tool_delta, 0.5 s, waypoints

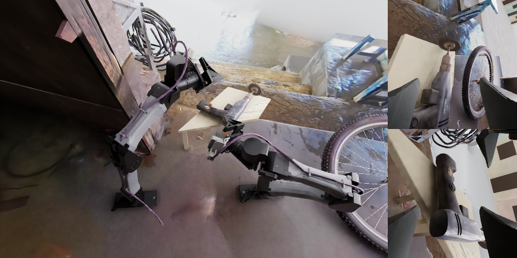R 99 606 343, -61 14 78, 34 -84 41, 79. L 74 536 527, 75 24 61, 49 -82 -28, 78. Camera 929, -2 88 48, 100 2 0

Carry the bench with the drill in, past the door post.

R486441523486493449499 L530408638479508451499
